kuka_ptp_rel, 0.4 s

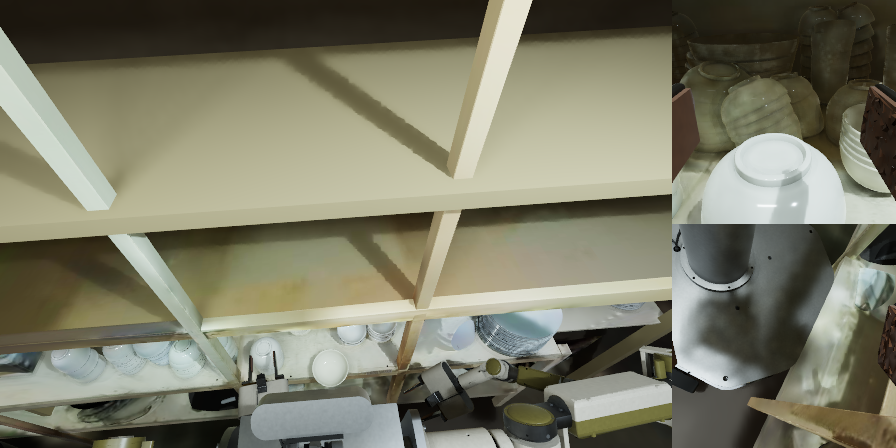R joints -53 9 -114 117 36 -123, 198 -284 70, -9 66 -74, 86 43 27, 84. L joints 80 61 -113 -102 -95 85, 350 206 175, 99 11 -3, 11 -99 -1, 69. Camera -61 -37 1289, 66 -3 -75, -7 -100 -3

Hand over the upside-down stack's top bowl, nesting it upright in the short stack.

R: PTP_REL {A1 -0.62, A2 0.85, A3 0.20, A4 -0.84, A5 -1.09, A6 1.20}
L: PTP_REL {A1 -1.46, A2 1.61, A3 0.40, A4 -2.64, A5 -1.89, A6 0.42}
L: GRIP(67.0)
